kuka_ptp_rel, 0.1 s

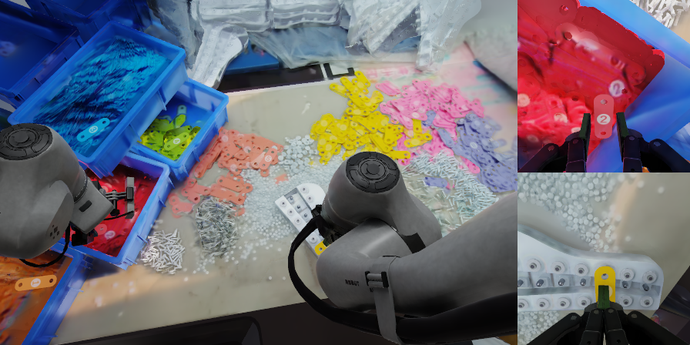R joints 24 -4 -4 -166 -4 160 89, 319 -189 56, -1 -2 -100, -89 -45 2, 0. L joints -26 3 26 -150 18 151 73, 428 329 80, -1 18 -98, -100 -6 0, 34. Camera 154 -2 790, 44 -7 -90, -16 -99 0

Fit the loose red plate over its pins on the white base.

R: GRIP(35.4)
L: PTP_REL {A1 0.06, A2 0.59, A3 -0.04, A4 -0.12, A5 -0.20, A6 0.82, A7 0.14}
L: GRIP(33.1)
